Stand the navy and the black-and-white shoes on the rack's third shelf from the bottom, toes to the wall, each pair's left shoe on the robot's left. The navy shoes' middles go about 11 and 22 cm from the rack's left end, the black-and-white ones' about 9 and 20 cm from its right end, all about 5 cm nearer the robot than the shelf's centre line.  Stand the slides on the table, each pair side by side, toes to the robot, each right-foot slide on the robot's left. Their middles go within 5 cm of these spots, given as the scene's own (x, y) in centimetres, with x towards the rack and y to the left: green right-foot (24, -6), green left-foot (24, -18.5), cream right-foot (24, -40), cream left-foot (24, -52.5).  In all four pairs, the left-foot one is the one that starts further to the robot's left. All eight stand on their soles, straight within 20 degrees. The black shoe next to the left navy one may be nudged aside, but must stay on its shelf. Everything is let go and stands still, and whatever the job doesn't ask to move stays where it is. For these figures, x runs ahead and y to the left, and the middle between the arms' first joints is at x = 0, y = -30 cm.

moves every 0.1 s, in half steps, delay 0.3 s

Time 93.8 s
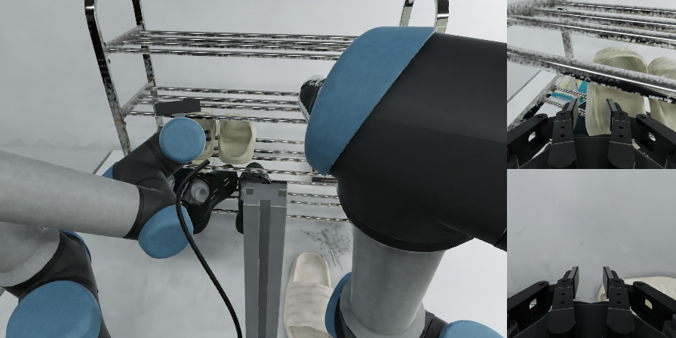C535 R603633390500600500488500401030 L453609440478547585597500525034

L493518525
L494514521
L498512516
L500506514
L501504510
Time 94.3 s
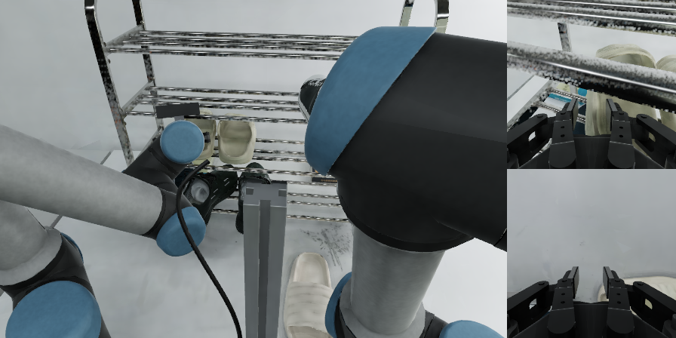C535 R603633390500600500488500401030 L451613445478547585597500525034

L501500506502502500466
L500500504502502500466
L500500504500500500468
L500502502498500500484
L500502502500500500492
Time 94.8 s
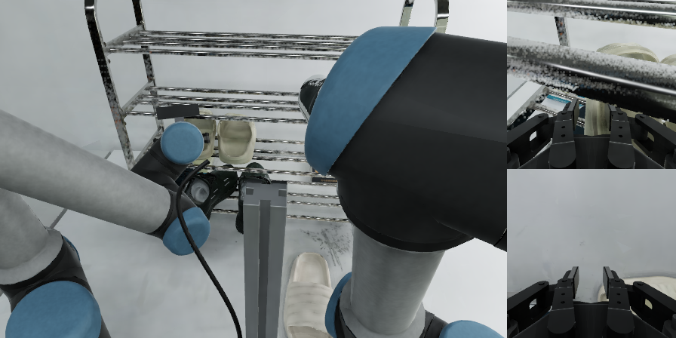C535 R603633390500600500488500401030 L451614447479547586597500524016

L500500502500500500492
L499500490500500500492
L497500476
L496500466
L496500466
